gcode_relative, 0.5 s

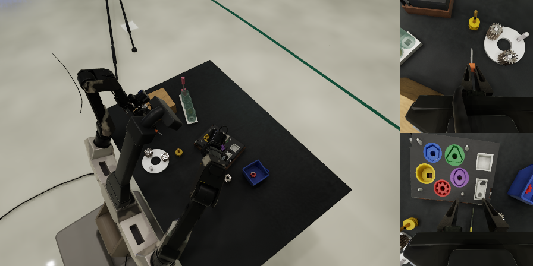R 403 -107 78, 49 18 -85, 34 -94 0, 54. L 211 207 71, 26 -72 -64, -94 -35 1, 11. Camera 47 -473 1038, 30 46 -84, 83 -56 -1

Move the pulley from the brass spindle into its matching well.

T1 G91 G1 X-37.0 Y35.5 Z12.7 A1.8 B-2.0 C7.4 S54.5
T2 G91 G1 X0.0 Y0.0 Z0.0 A0.0 B0.0 C0.0 S0.0
